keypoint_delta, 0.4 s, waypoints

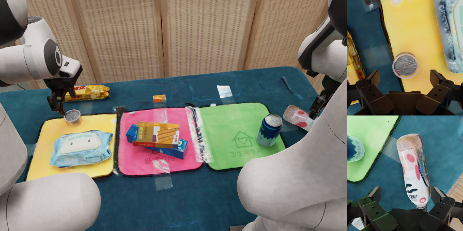R 481 646 591, 0 100 0, 78 0 62, 85. L -394 676 659, 1 100 0, -14 0 -99, 85. Camera 771, -1 75 66, 100 2 0

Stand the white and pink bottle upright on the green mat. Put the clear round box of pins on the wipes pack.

R538507507515500484481500518 L497500501500501501500500501
